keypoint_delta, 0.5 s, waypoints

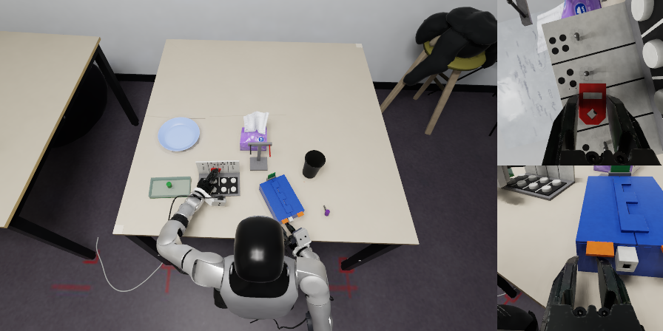R 145 1041 318, -47 26 84, 88 2 48, 18. L -119 1008 527, 44 13 89, -26 97 -2, 25. Camera 1077, 1 87 48, 100 -1 0

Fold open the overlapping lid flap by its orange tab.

R495473498503501502495500498 L500504511506478500493526500
